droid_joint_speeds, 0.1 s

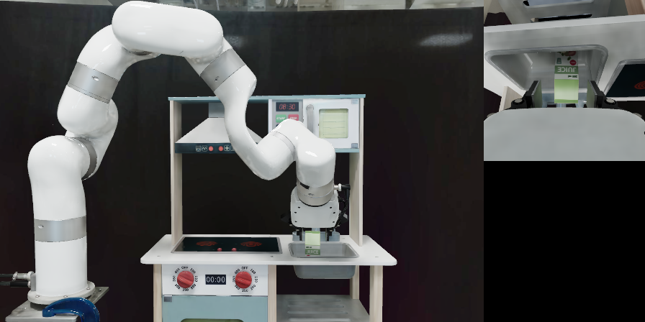R joints 0 25 4 65 63 50 53, 529 176 53, 9 71 -70, -99 12 -1, 54. Camera 385 -857 269, -3 100 -4, 100 3 -1

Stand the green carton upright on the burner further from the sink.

[-0.02, -0.03, -0.02, 0.00, -0.01, 0.03, 0.00, 0.37]
